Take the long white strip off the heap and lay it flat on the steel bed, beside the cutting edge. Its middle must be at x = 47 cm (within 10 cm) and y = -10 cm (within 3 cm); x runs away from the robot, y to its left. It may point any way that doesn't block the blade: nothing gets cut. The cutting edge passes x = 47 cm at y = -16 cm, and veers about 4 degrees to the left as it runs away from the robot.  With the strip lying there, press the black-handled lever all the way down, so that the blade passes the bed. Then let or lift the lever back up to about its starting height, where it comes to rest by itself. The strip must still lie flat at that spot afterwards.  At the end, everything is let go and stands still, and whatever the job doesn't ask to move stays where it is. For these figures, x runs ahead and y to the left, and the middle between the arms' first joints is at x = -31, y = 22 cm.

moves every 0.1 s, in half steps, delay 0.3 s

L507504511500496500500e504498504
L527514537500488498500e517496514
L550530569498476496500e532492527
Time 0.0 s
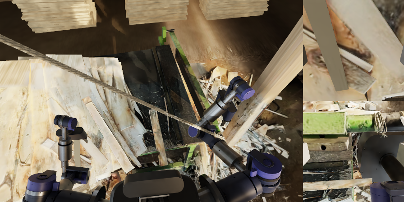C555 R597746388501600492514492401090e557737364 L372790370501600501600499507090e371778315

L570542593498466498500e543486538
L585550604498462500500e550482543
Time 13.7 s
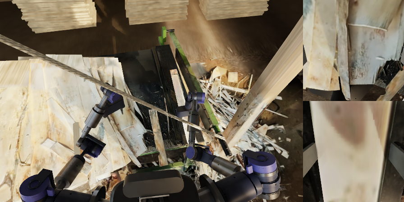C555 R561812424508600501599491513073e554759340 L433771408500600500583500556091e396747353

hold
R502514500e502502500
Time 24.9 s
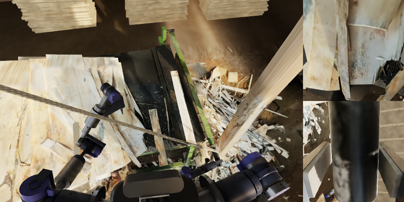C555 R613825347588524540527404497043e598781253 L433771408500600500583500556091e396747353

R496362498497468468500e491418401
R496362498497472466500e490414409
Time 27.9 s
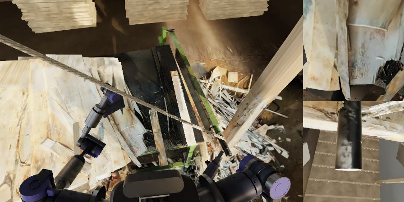C555 R596770340563490577479402505089e594749214 L433771408500600500583500556091e396747353

hold
hold
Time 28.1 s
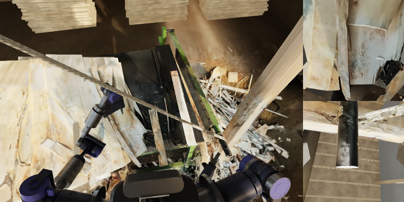C555 R593770339563490577479402505089e594749214 L433771408500600500583500556091e396747353

hold
hold
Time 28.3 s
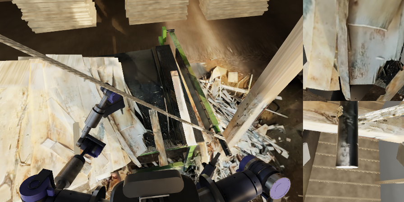C555 R593770339563490577479402505089e594749214 L433771408500600500583500556091e396747353

hold
hold
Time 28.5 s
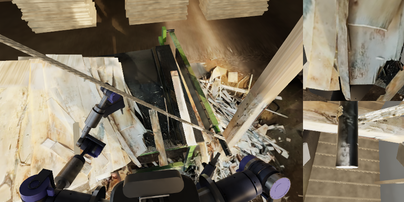C555 R593770339563490577479402505089e594749214 L433771408500600500583500556091e396747353

hold
hold
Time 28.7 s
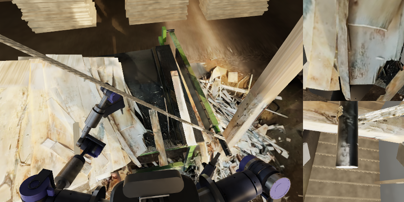C555 R593770339563490577479402505089e594749214 L433771408500600500583500556091e396747353

hold
hold
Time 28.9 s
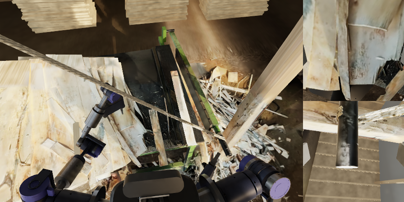C555 R593770339563490577479402505089e594749214 L433771408500600500583500556091e396747353

hold
hold
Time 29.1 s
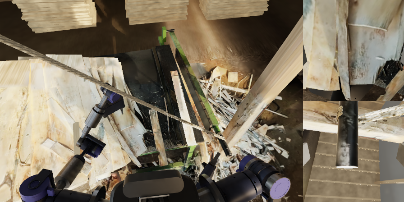C555 R593770339563490577479402505089e594749214 L433771408500600500583500556091e396747353

done
